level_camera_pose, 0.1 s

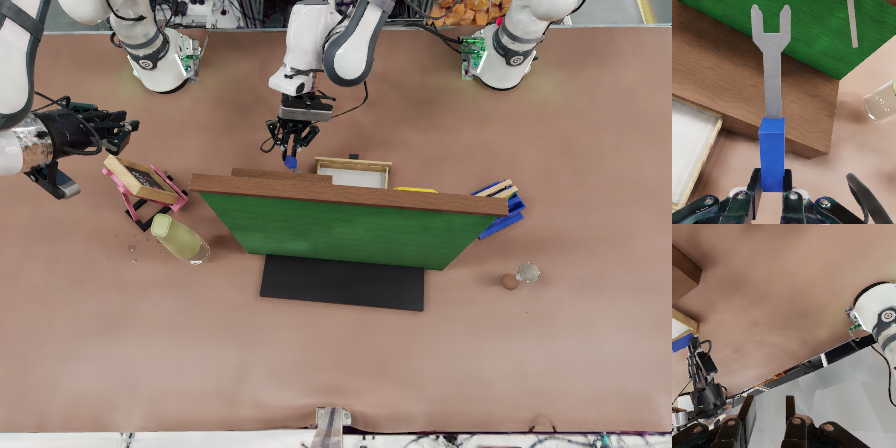R -413 647 444, 35 68 64, -81 -13 57, 26. L -136 899 509, -22 80 -56, -92 -36 -15, 17. Camera 1042, -1 94 34, 100 2 0
R397662361535568564419487557026 L466725377478580444408464485017

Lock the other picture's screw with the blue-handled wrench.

L454731372470556423411455501000
